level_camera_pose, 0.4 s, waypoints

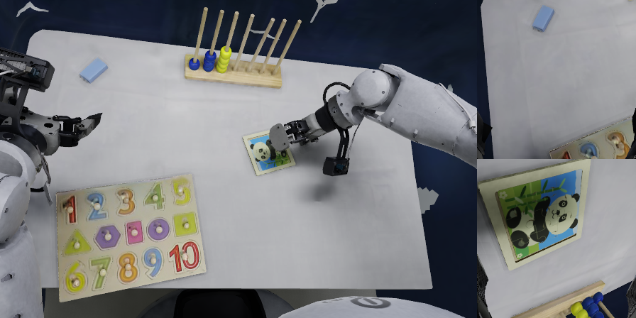R 278 788 349, -52 83 -18, -78 -55 -29, 118. L -180 608 305, 13 56 82, 98 3 -18, 120. Camera 850, 19 92 35, 98 -21 0
R569697337448583482422445471118 L455652326513556582598503482120

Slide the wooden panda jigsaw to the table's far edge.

R568703336446582481423443473117
